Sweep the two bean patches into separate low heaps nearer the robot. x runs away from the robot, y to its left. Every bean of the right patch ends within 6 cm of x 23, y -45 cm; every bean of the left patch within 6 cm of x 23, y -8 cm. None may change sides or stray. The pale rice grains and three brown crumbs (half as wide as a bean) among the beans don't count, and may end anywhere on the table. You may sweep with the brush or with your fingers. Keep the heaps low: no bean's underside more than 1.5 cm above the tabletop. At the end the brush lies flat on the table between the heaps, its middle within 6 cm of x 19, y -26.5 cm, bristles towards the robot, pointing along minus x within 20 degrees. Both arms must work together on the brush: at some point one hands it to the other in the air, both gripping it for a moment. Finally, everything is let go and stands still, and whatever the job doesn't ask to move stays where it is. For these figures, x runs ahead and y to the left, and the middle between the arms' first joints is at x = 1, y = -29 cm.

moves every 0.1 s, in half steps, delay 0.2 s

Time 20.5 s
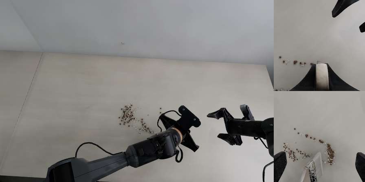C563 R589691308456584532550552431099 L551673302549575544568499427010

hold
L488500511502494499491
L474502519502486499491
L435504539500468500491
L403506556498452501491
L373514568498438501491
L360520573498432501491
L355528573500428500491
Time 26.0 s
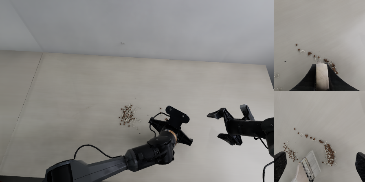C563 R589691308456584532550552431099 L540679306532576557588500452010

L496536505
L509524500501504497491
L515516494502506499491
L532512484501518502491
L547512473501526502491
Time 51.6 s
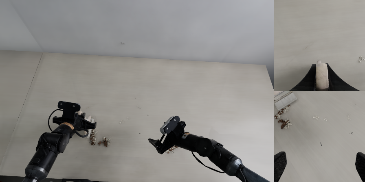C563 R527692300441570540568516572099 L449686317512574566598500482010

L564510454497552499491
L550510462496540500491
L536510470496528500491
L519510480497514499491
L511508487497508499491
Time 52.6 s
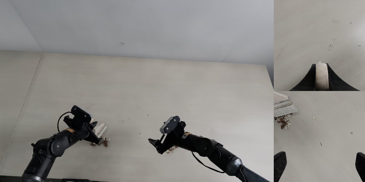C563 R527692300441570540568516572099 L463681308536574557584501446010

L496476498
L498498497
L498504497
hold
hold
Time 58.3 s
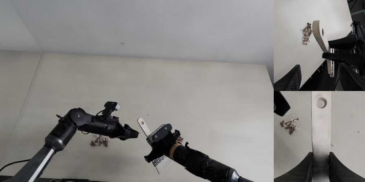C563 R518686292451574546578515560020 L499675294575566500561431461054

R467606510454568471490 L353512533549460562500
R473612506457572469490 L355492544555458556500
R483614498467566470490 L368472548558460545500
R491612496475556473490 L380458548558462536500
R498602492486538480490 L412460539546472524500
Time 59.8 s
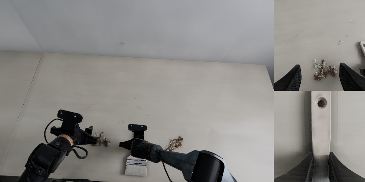C563 R507730295500597525600502494020 L456672301515579559597500477054

R509504500
R509502500
R504502500
hold
hold
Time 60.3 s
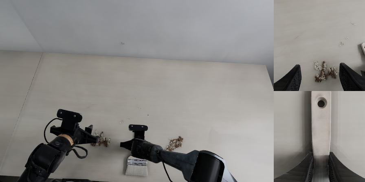C563 R508730295501597525600501494020 L455672301514578560597500477054

hold
R499498498500500500540
R500498500500500500540
R500498500500500500532
R502500499500500500512
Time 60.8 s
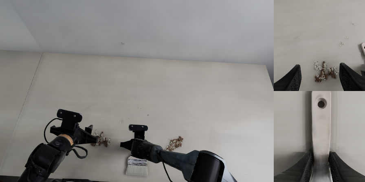C563 R508730295501597525600501494038 L455672301514578560597500478054

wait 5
R501490497
R500482496
R500452491
R498424488
R498398485
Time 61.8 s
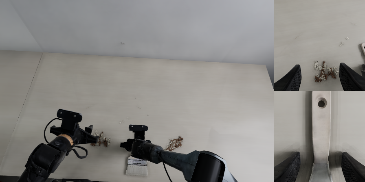C563 R508729295501597526600501494059 L455672301514578560597500478054

R496382484
R497400486
R499424489
R500458491
R499480494
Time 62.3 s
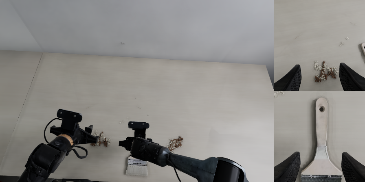C563 R508710293501596527600501493059 L455672301514578560597500478054

R497488495
R495490496
R494490497
R494490497
R496492498
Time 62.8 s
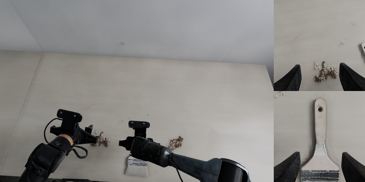C563 R509708292501597526600500493059 L455672301514578560597500477054

R497494499
hold
hold
hold
hold
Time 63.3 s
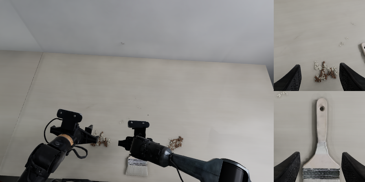C563 R508707292501597525600501494059 L455672301514578560597500477054

hold
hold
hold
hold
hold
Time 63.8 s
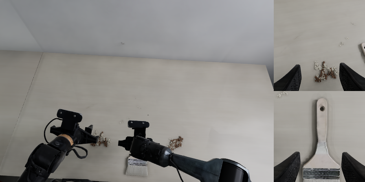C563 R508707292501597525600501494059 L455672301514578560597500477054

hold
hold
hold
hold
hold
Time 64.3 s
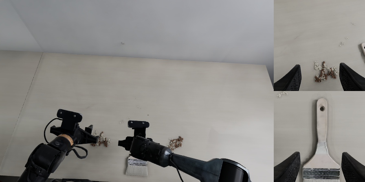C563 R508707292501597525600501494059 L455672301514578560597500477054

done
